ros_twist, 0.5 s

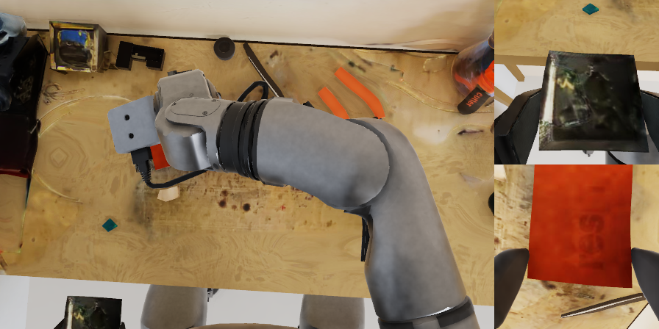R 250 69 51, -1 8 -100, 97 24 1, 75. L -2 201 31, 80 -6 -59, -5 -100 4, 70. Camera 158 -1 699, 7 1 -100, 0 -100 -1

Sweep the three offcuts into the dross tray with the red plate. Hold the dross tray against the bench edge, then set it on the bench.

right_twist: {linear: {x: 0.003, y: -0.059, z: 0.000}, angular: {x: -0.04, y: -0.02, z: 0.04}}
right_gripper: {position: 0.034}
left_twist: {linear: {x: 0.000, y: 0.000, z: 0.000}, angular: {x: 0.00, y: 0.00, z: 0.00}}
left_gripper: {position: 0.029}
